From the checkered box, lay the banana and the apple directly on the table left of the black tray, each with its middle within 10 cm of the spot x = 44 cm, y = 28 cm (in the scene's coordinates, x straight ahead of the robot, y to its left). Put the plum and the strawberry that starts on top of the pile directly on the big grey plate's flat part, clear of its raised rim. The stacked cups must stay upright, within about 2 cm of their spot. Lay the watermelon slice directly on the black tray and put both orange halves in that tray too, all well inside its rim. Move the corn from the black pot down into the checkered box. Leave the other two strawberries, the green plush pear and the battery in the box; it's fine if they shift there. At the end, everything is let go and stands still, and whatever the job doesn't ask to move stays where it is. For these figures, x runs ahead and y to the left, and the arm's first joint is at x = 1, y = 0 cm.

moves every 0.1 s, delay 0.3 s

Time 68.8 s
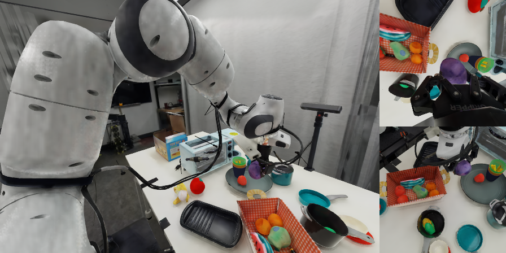C517 R572604395499598521481479596065e484484324

R517513538501508502490
R519515543501510501490
R516512534501507501490
R515518534500508501490
R516522534500509501490
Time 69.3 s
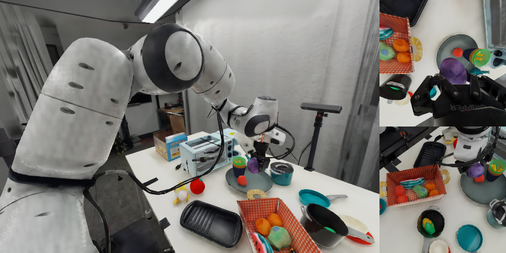C517 R576607408502598522491479597065e488492331

R518527538501511501490
R515522530501508501490
R514528526501509501490
R514534523501511500490
R514538523502513500490
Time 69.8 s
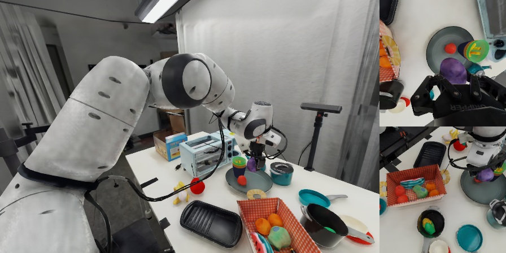C517 R580614419504598522503478598065e491501339

R512531520502510499490
R510530517502508499490
R508527513503506500490
R508524510503505500490
R507521508503505500490
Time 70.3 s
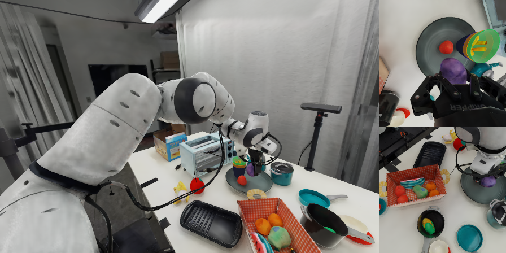C517 R582626425507598520515479597065e494512345

R506516508503504500490
R505513508503503500490
R504511508503502501490
R504510508503502501490
R504510508503502501490
